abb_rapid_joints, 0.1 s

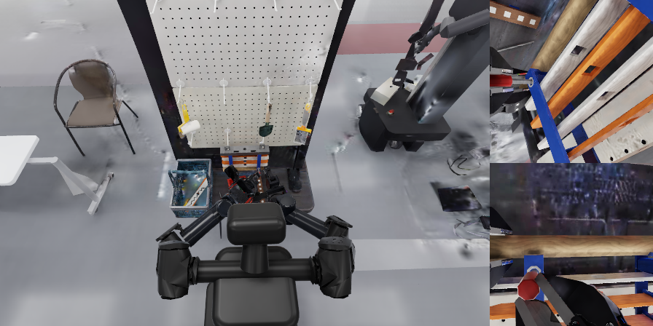R joints -32 -26 68 -74 37 27 -24, 602 -87 188, 95 31 -1, 1 0 100, 24. L joints -24 20 -51 -97 92 -1 38, 536 -35 225, 77 -43 -46, 9 -65 76, 13. Camera -156 18 1342, 57 1 -82, 0 -100 -1
T_ROB_R: MoveAbsJ [-32.2,-26.1,68.1,-74.5,37.4,27.0,-24.3], vmax, fine, tool0;
T_ROB_R: g_MoveTo 24.0;
T_ROB_L: MoveAbsJ [-24.1,20.2,-50.7,-97.0,91.8,-1.1,38.3], vmax, fine, tool0;
T_ROB_L: g_MoveTo 12.8;

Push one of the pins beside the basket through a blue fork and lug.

T_ROB_R: g_MoveTo 0.0;
T_ROB_L: MoveAbsJ [-25.2,19.7,-50.5,-95.3,92.3,-0.5,37.7], vmax, fine, tool0;
T_ROB_L: g_MoveTo 9.8;
